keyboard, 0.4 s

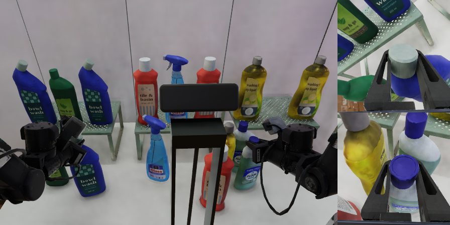R 263 481 550, -33 33 89, 94 0 35, 29. L -276 455 532, 8 33 94, 83 50 -24, 30. Camera 692, 0 56 83, 100 0 0

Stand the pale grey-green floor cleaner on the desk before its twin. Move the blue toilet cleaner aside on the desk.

R> f1 z33 L> d2 f1 z34
